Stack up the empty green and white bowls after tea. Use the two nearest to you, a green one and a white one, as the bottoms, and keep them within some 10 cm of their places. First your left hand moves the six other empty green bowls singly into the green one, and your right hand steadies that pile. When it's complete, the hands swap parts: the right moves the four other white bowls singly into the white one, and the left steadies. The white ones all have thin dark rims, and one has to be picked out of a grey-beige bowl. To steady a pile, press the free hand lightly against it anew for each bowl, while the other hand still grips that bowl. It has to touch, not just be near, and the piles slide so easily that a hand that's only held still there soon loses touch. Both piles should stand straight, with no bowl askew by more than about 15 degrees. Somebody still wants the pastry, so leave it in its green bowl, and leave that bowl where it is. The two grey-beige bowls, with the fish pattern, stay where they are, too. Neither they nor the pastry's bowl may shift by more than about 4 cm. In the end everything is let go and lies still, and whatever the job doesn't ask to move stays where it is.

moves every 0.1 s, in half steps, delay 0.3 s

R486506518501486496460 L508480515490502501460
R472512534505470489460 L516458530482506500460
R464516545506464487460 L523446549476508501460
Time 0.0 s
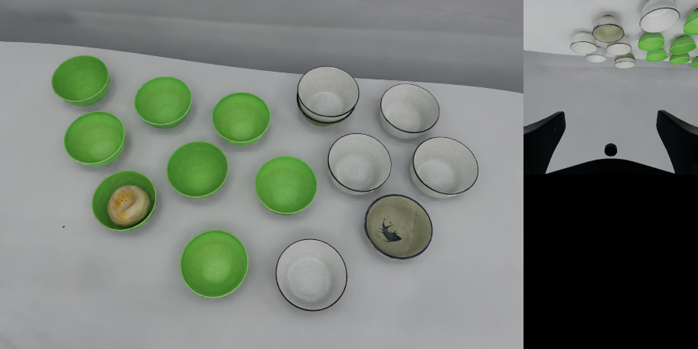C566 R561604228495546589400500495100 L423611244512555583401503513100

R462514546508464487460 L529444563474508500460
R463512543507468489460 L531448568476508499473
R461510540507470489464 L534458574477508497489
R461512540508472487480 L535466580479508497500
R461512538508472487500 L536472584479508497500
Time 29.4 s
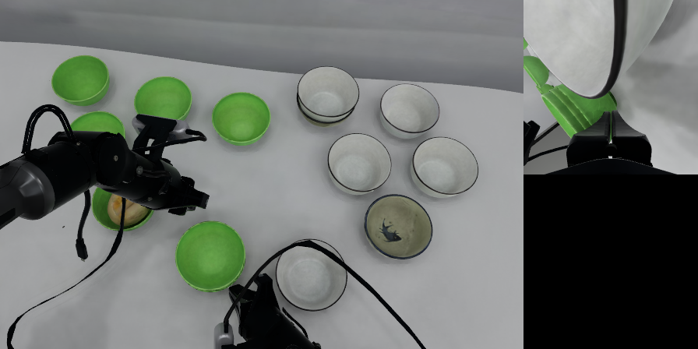C566 R489681274448557563494571430000 L471660307527595515407521531027

R503492495 L503520552498488502500
R501492496 L504522560498486502500
R499490496 L508524576500482502500
R499492496 L503522552499488504500
R499492496 L501524552501486504500
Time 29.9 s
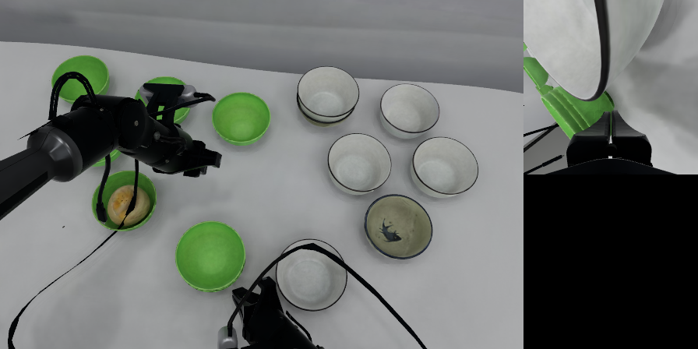C566 R490681273448558563494571430000 L474660322526595520405521523027

R499492496 L502528560500484502500
R499492496 L504530572502480502500
R502492498 L499528553500484502500
R502492498 L496530543501486504500
R502492498 L497528537500488502500
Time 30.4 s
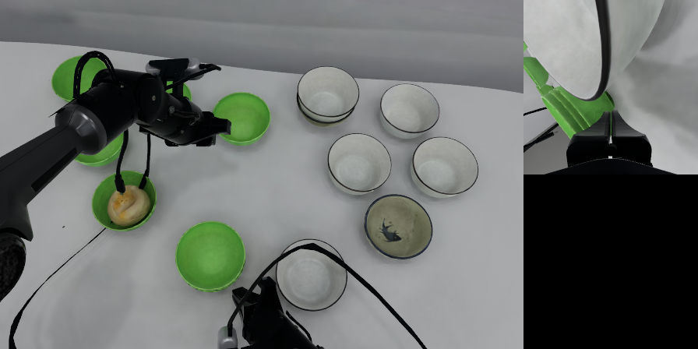C566 R490681273448558563494571430000 L477662337524593526403522513027

R500492498 L497528537500488502500
R500492498 L494528531500490502500
R500492498 L493526525499492504500
R500492498 L494524519499492504500
R500492498 L494524515499494504500
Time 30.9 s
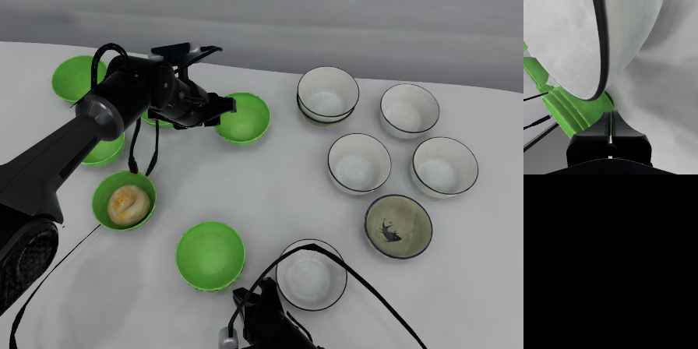C566 R490681273448557563494571430000 L478664347523592532403523504027

R500492498 L494524513499494504500
R500492500 L494524513499494504500
R498494500 L496522513499494504500
L495522507497496505500
L494520501
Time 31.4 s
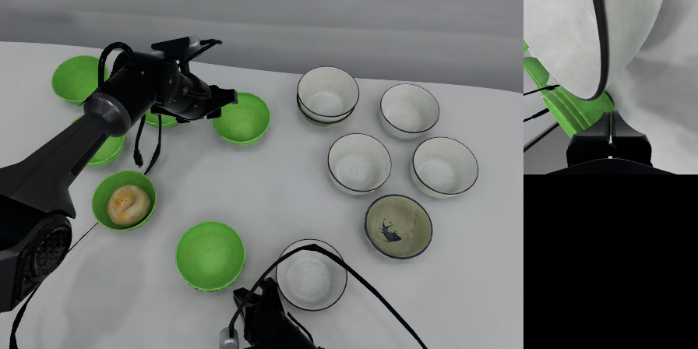C566 R490680273448557563494572430000 L478666351521591535403523500027

L494520497
L494518497
L494518497
L494518497
L494518497
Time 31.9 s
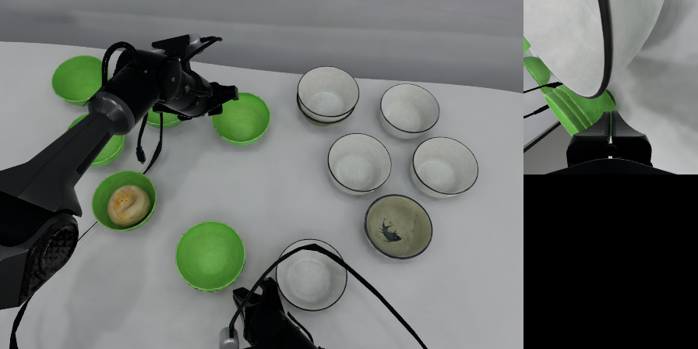C566 R490680273448557564493572431000 L478667353521591535403523498027

L494518497
L494520497
L494520497
L494520497
L494518497
L494518497
L495516497
L495512497
L495510497
L496510499
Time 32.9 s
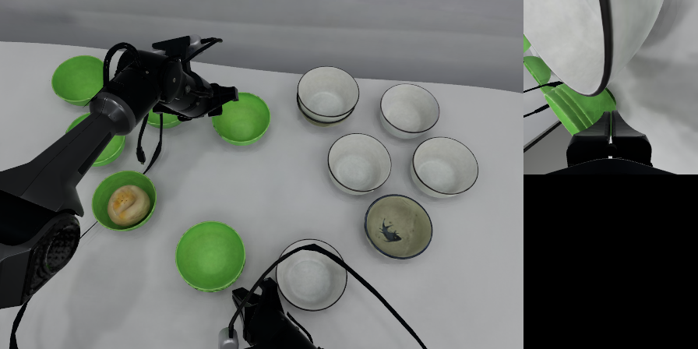C566 R490680273448557564493572431000 L478667353520592535403522497027

L495510497
L495510497
L495510497
L495510497
L495510497
L497510496
L498510498
L498508498
L498506498
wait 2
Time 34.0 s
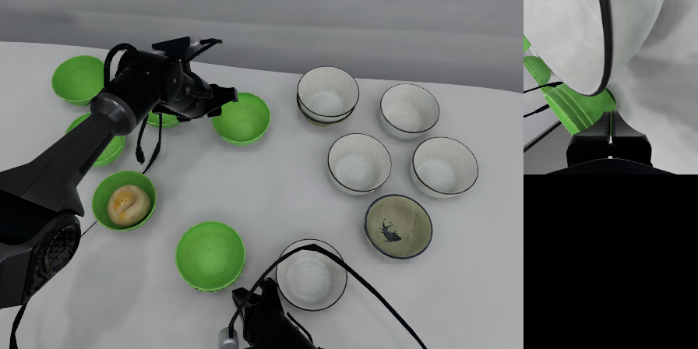C566 R490680273448557564493572431000 L477668353519592534402521497027

hold
L503518504
L505534507
L505538507
L507536509
L506522511
L506510511
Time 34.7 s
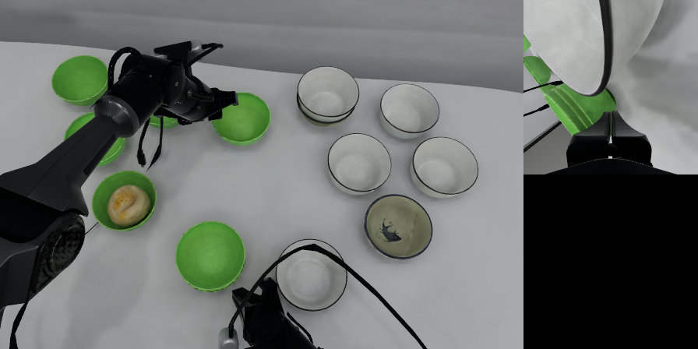C566 R490680273448557564493572431000 L477672353519593533402521497027

L505502509
L505496509
L503496510504500497473
L503496508504500497472
L503496506504500497486
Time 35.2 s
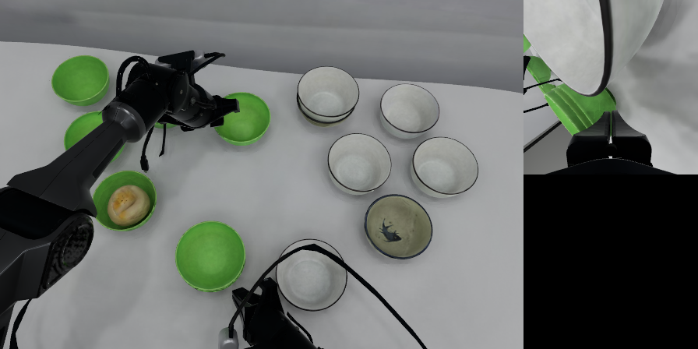C566 R490680273448557564493572431000 L477677353518593532402520496027

L503496506
L503498506
L503498506
L504476497502502500497
L505456489502504500498
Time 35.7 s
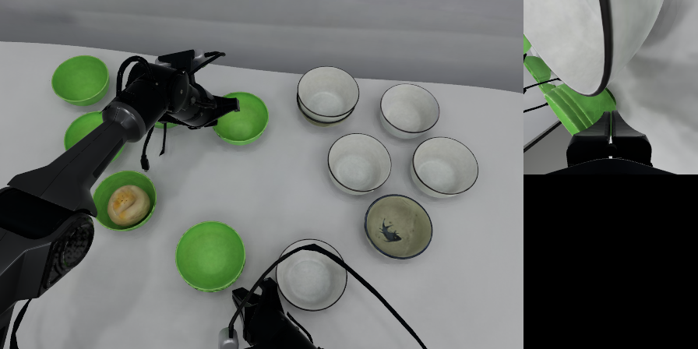C566 R490680273448557564493572431000 L478677353518593533402521497003

L504438469502510500498
L506420455504516497498
L510412454506518497498
L516412451507518493498
L515416446507518493498
L514422438507518493498
L514436454507514493498
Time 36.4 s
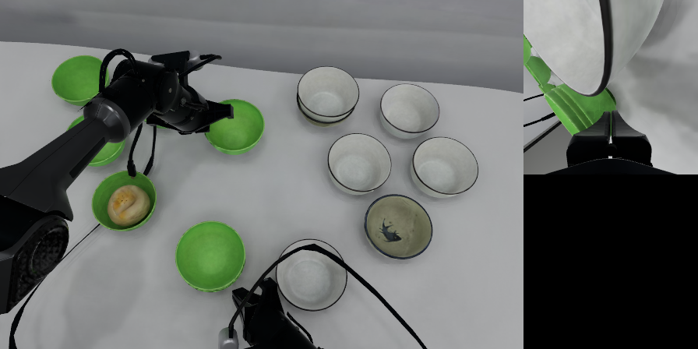C566 R490680273448557564493572431000 L475669345518594528402518503003

R501500504 L511442450509514493498
R499500508 L508444442507514495498
R497500510 L504444429507516495498
R497500510 L509450446507512495498
R493500511 L507456445509512493498
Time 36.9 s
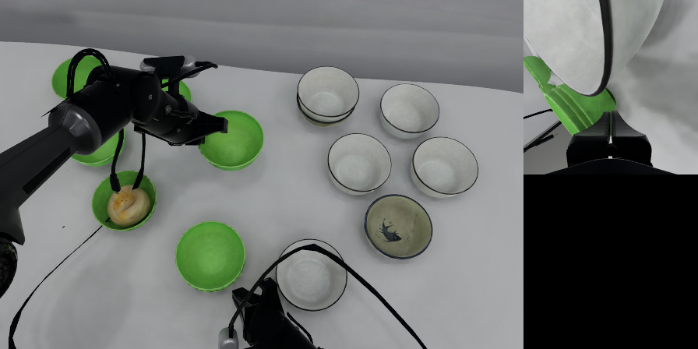C566 R490680273448557564493572431000 L475658333522594526403520513003

R494500513500500502500 L504460439507512493498
R494502513 L498464426507516493498
R495502511 L502468443507512495498
R495504511 L500474443507512495498
R495506511 L498480438507512495498
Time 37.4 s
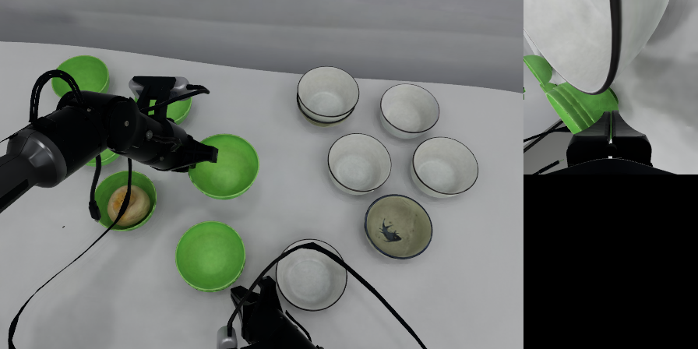C566 R489679274447556564492572431000 L473653318525594524405520522003

R495506511 L494482428507512495498
R497508508 L498484442507510495498
R497510506 L500494456507508495498
R497508506 L502500467507506495498
R497508506 L502504471507504495498
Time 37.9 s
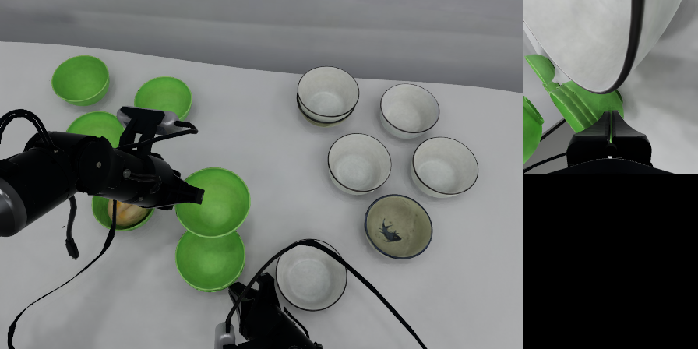C566 R488679275447555565491572432000 L470651304528594521407520530003

R497508508 L503502477507502495498
R497506508 L506500483507502495498
R497508508 L506496487505502495498
R497508506 L507496489505502495498
R497506508 L505494491506502497498
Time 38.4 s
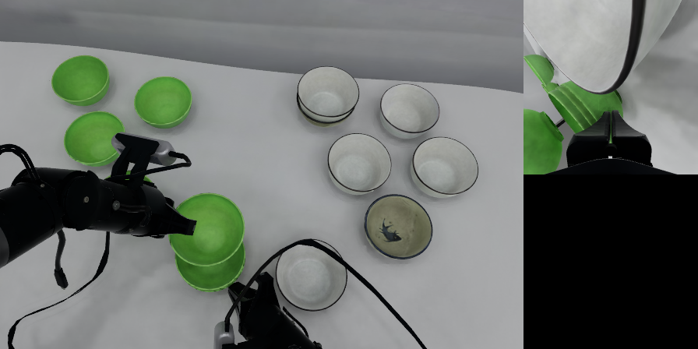C566 R488679275447555564492572431000 L468653296529593521408521534003

R497506508 L505496491506502497498
R497506508 L505496491506500497498
R499506506 L505492495506500497498
R499506506 L508490499505500495498
R499506506 L508488503505500495498
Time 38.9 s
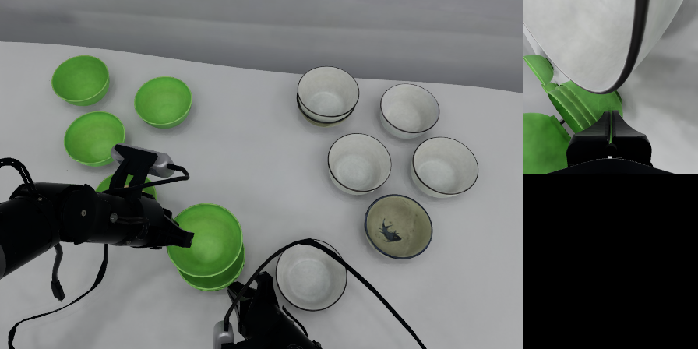C566 R488679275447555564492572431000 L467655292529593521409520535003

R499506504 L509488505505500495498
R499506504 L509486505505498495498
R501506504 L507486505505498495498
R501506504 L507488505505498495498
R499506504 L507488505506498497498
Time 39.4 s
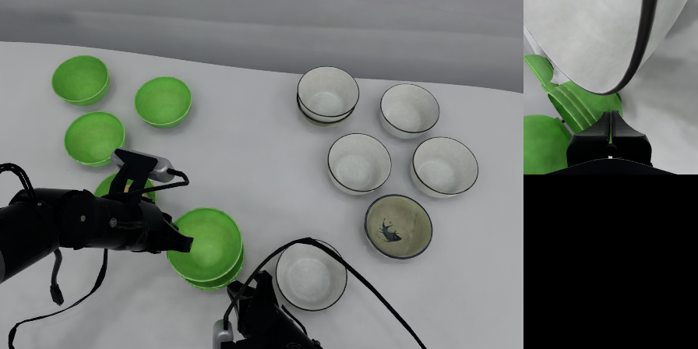C566 R488679275447555564492572431000 L467656292529593521409520536003

R501506504 L507488505506498497498
R501506504 L507488505506500497498
R501506504 L507488505506500497498
R499506504 L506488503506500497498
R501506504 L506488503
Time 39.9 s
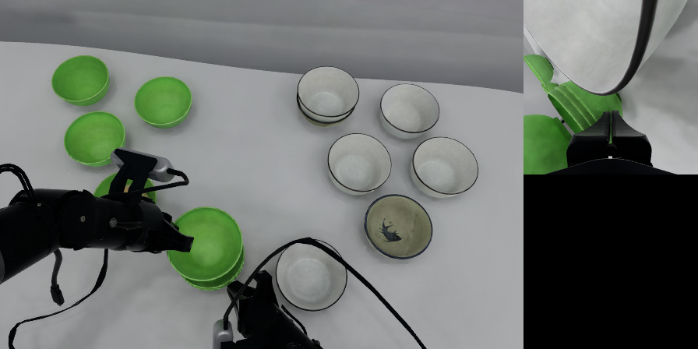C566 R488679275447555564492572431000 L467656292529593521409521536003

R501504504 L506488503506500497498
R500504502 L507488505
R500504502 L507488505
R500504502 L506490503
R500504502 L505492503
R500504502 L505492503
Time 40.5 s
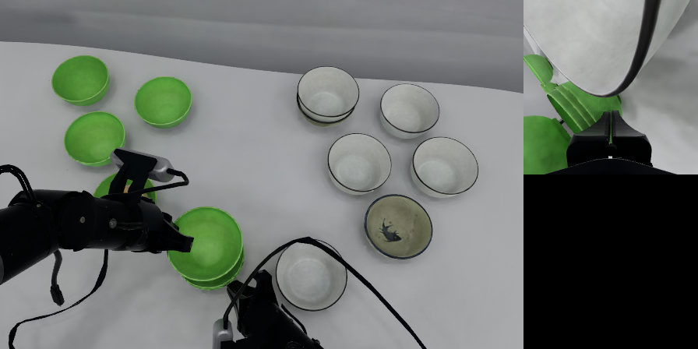C566 R488679276447556564492572431000 L467655292530593522409521536003

L505492503
L505492503
L505492503
L505492503
L504494501
L504496501
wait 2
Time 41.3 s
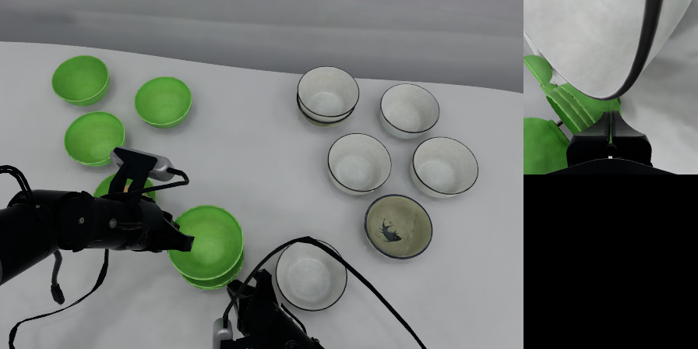C566 R488680276447556564492572431000 L468654292530593523409520536003

hold
R498500502 L496520501
R497500505 L492540501498500498498
R497500505 L490554501
R497500505 L490564499
R497498505 L490558501
R497498505 L492550501
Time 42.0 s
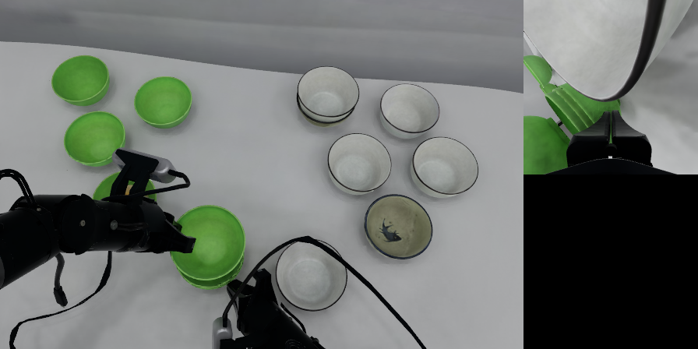C566 R487680276447556564492571431000 L468656292532592524410521538003

R497498505 L492538501
R495498505 L494530499
R494498503 L494522497
R496498503 L494518497
R496498503 L494514497494498503498
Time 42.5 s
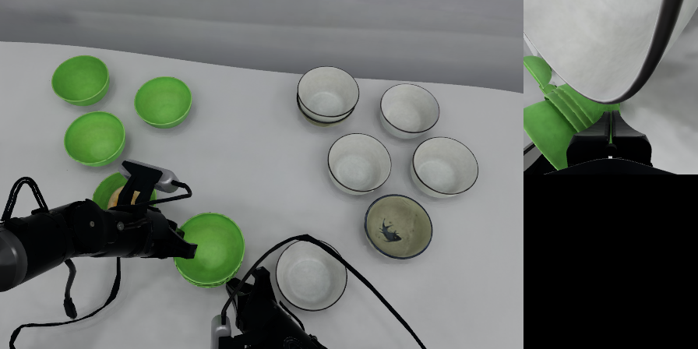C566 R487680277447556564492571430000 L468665292532592524410522538003

R498498502 L493514495494498503498
R498498502 L493512495494498503514
R498496502 L495512497494500503511
R498496502 L491494495496500501507
L485476494
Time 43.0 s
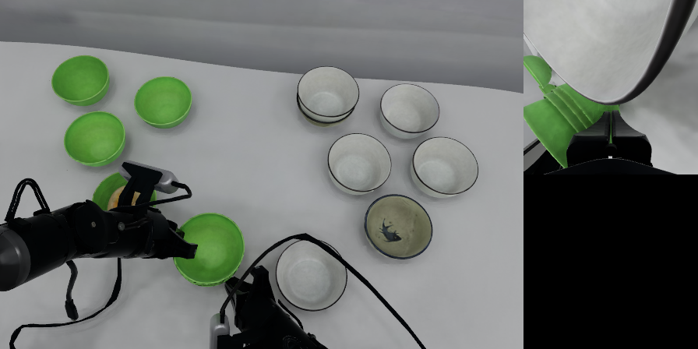C566 R487680277447556564492571430000 L468665293532592524410522537004

R500496498 L465468511492496501515
R501496496 L447466527490492501515
R501496496 L451478527490492501508
R505496493 L448488535490490501500
R509496489 L445496544488488500500
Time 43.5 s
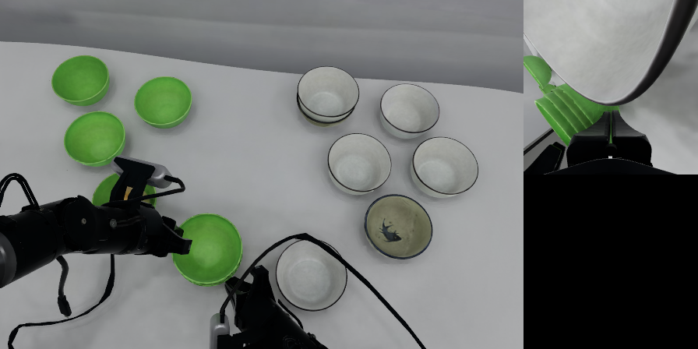C566 R487680277447556563492571430000 L465662294532592524409522535022

R510496486 L443500554488486500500
R508496487 L453510539488490502500
R507494489 L452516535486492504500
R507494489 L445518540486492504500
R506494487 L438518549486488502500
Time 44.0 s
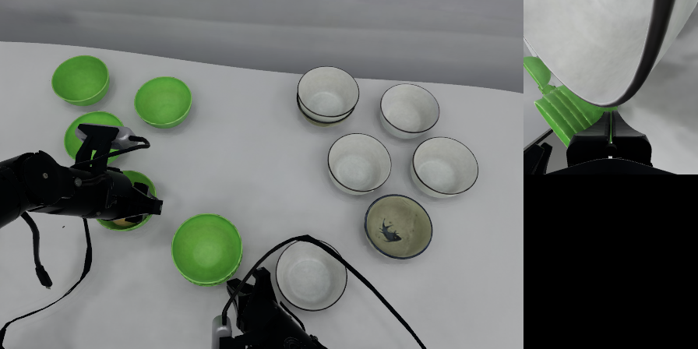C566 R488681277447557563493571430000 L455657305530592524406524525027

R505494489 L448518535488490502500
R503492492 L448520533488490502500
R501492492 L443522538486492502500
R501492492 L434524547486490502500
R499492494 L446522532488492504500
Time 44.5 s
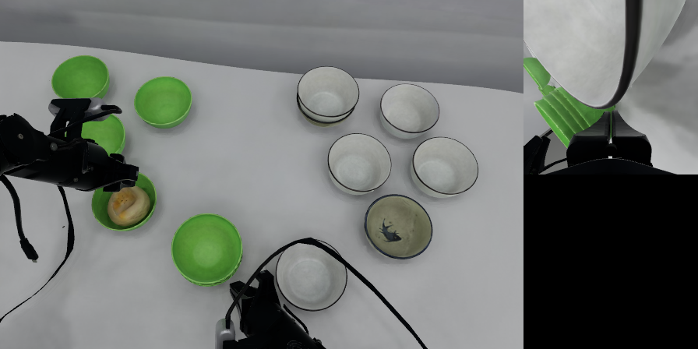C566 R489681276448557563493571430000 L445657315528593524405525517027

R499492494 L444524530488492504500
R499492494 L438528533488492504500
R499492494 L429530540488490502500
R499492494 L441528526488492502500
R501492494 L441530524488492502500
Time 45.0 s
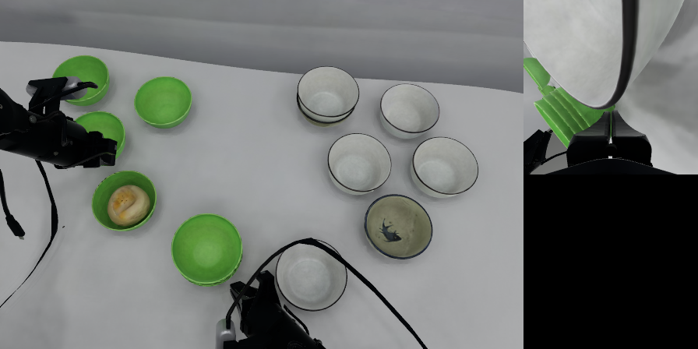C566 R489681276448557563493571430000 L435659325526594522403524510027

R501492496 L435532527488492504500
R500494498 L432534531488492504500
R500496498 L442530522488494504500
R500496498 L448530517490494501500
R500496498 L455530514490496501500
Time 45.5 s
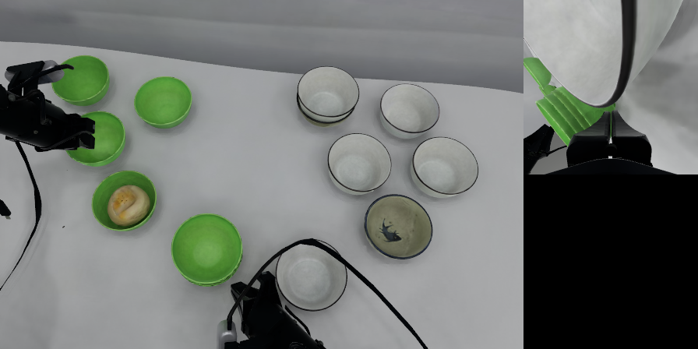C566 R489680275448556564493572431000 L424662334524595521403523503027

R500496498 L461530511490496501500
L465530507490496501500
L470528504492498501500
L472526502492498501500
L476524499492498501500
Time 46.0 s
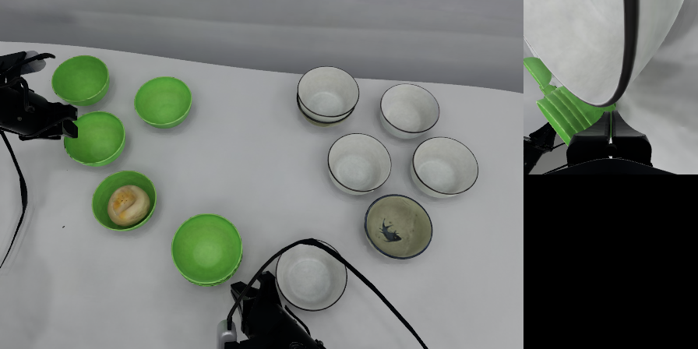C566 R489680275447556564493572431000 L415664340522595521403522499027

L477524497492498501500
L477524497492498501500
L477524497492498501500
L481522494492500501500
L487518492492500501500
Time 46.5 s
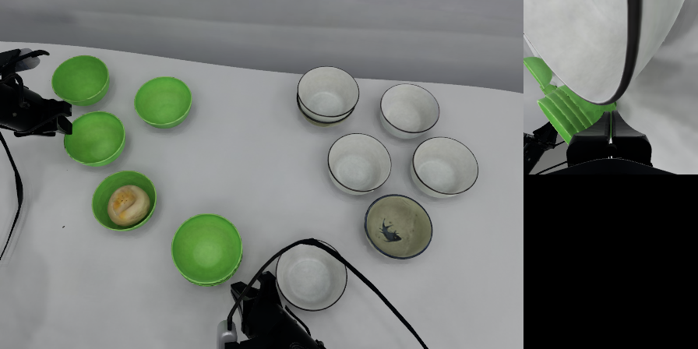C566 R489680275447556564493572431000 L412666343521596521402522497027

L490518489492500501500
L492518489492500501500
L492518487492500501500
L492518487492500501500
L492518487492500501500
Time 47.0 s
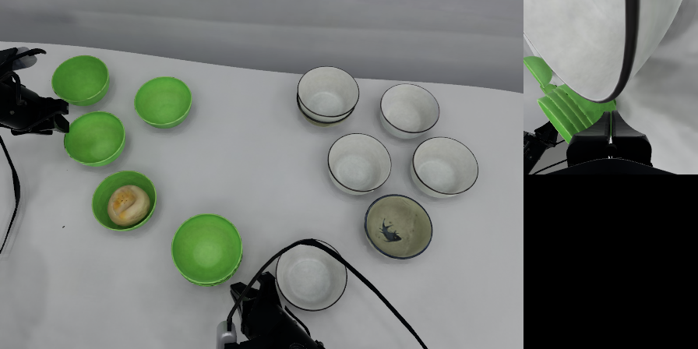C566 R489680275447556564492572431000 L410667344520596521402521497027

L492518487492500499500
L492518487492500499500
L492518489492500499500
L492518489492500501500
L492518489494500501500
L494518489494500499500
L492518489494500499500
L494518489492500501500
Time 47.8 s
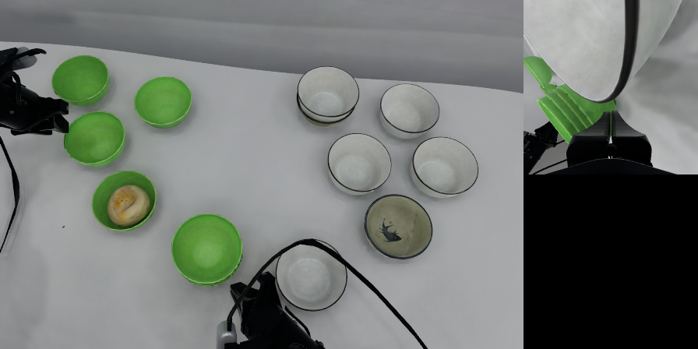C566 R489680275447556564492572431000 L410667344520596520402521497027

L494518489492500501500
L494516489494500499500
L492516487494500499500
L492518487494500499500
L494518489492500499500
L494518489492500499500
L494518487494500499500
L494516487494500499500
L494518489494500501500
L494516489494500501500
L494516489494500499500
L492536489492500499500
L494556487490498499500
L496562488490498499500
L499562490492498501500
L497548490
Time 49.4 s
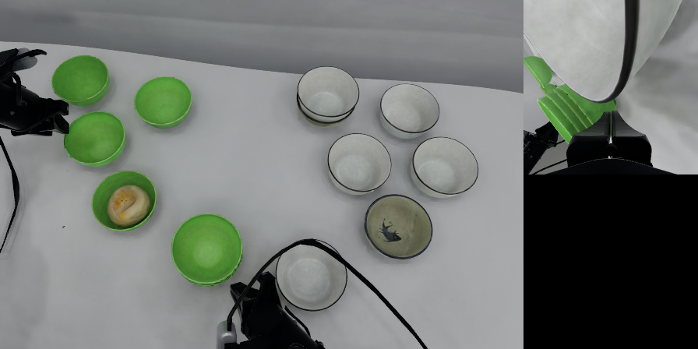C566 R489680275447556564492572431000 L410668343520596519402521496027

L497538490
L499530490
L499526490
L498524488494502499473
L498522488494502499473
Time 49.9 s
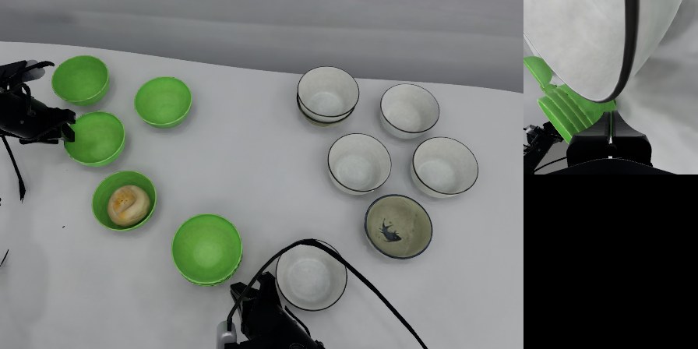C566 R489680275447556564492572431000 L410675343519596518402521495027

L498520488494502499486
L498520488
L498520488
L498520488
L500498488
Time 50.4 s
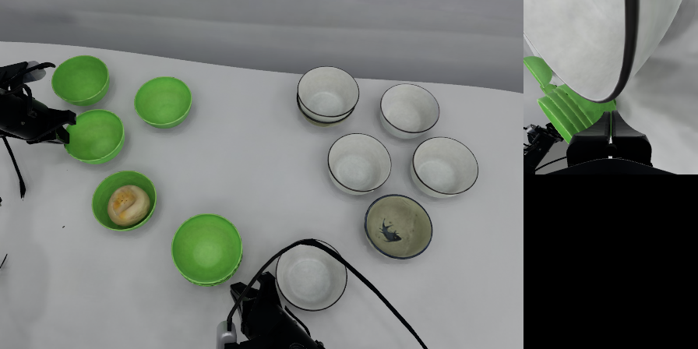C566 R489680275447556564492572431000 L410675343519596518402521495003

L502476488
L514452486
L526428484
L527420490502502502497
L543420486
L554428479502504502497
L563432471500504500497
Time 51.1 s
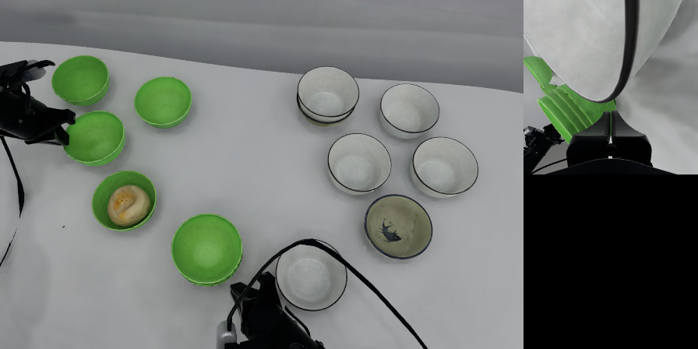C566 R489680275447556564492572431000 L412671341520597515402521495003

L545448478
L549454475500504500497
L554456468500504500498
L567452461500506502498
L551460473
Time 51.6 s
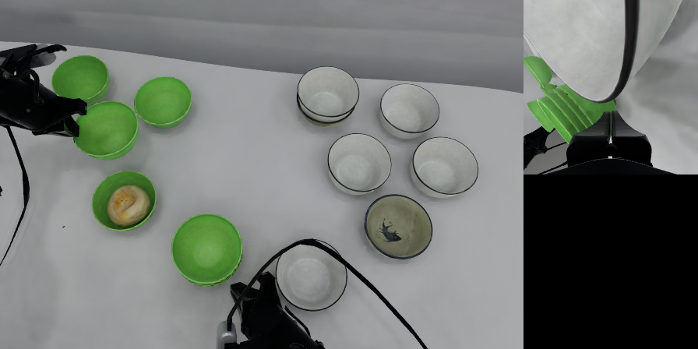C566 R489680275447556564492572431000 L422659338521597515402521499003

L553462473504504501498
L554466466504504499498
L563464457
L549470471
R499500504 L550472469504504499497
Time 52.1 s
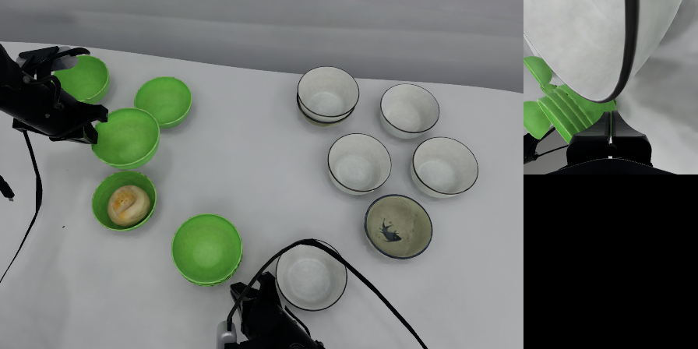C566 R489680275447556564492572431000 L433654331521597513402521502003

R495500509 L551474461506504501498
R493500511 L560474451506506501498
R493500511 L546478466506504501498
R493502511 L544480464506504499498
R493502511 L544482456504504499498
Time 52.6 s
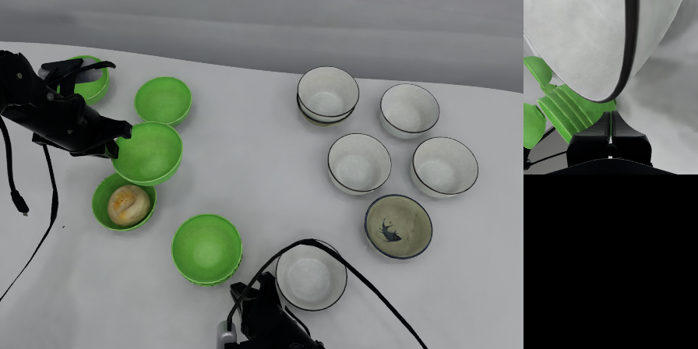C566 R489680275447556564492572431000 L444650322522597512402521506003

R493504511 L553482444504506499498
R495504509 L543484458504504499498
R495504511 L538488456506504499498
R495506511 L538492450506504499498
R495506511 L543494442506504499498
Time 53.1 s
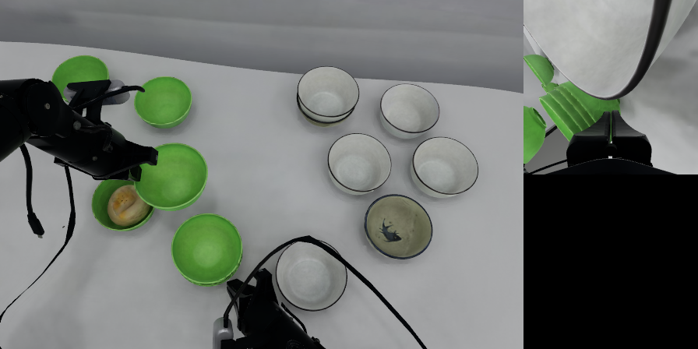C566 R487679276447555564492572431000 L454649311522597511403521511003

R497506508 L534494455506504499497
R499506508 L525498464506504499498
R499506508 L518500471506502499498
R499506508 L517502474506502499498
R497506510 L517500477
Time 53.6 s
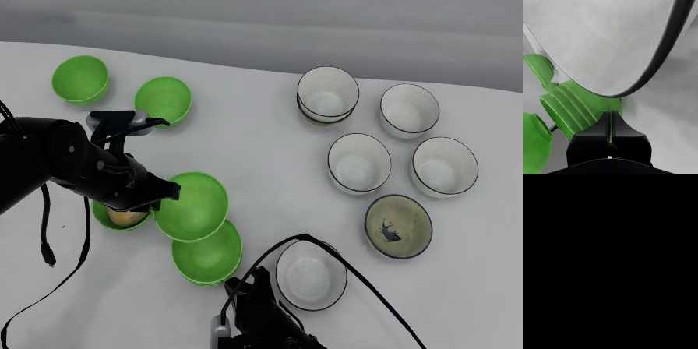C566 R487679277447555564492572431000 L462649300523597510403521514003

R497504510 L514498482
R497504510 L512496486
R499504508 L509496489506500497498
R499504510 L509496491
R499504510 L509496491504502497498
